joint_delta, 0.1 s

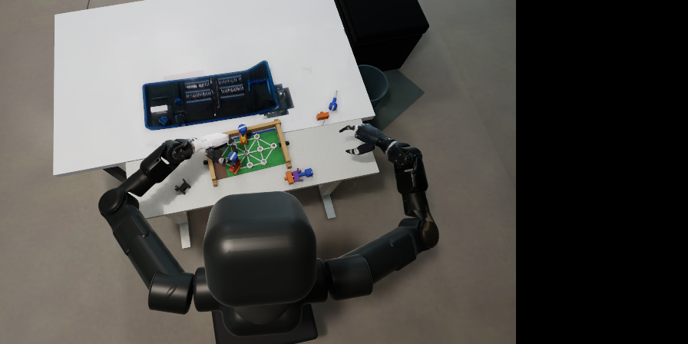R joints -23 -56 6 9 0 -7 45, 440 -338 151, -1 75 -66, 95 22 24, 65, tips -34 76 169, -36 157 179, -33 94 115, -52 95 113, -70 99 108. L joints -56 45 -56 1 -16 9 -31, 420 61 142, -45 -61 -65, 81 -59 0, 30, tips 3 88 164, 5 141 177, 14 99 112, 32 102 111, 50 107 111. Camera 25 -5 1151, 31 -2 -95, -8 -100 -1

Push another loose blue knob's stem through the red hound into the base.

R500500500500500500500504t500501500l500500500 L505496499507503495504470t500500500i500500500
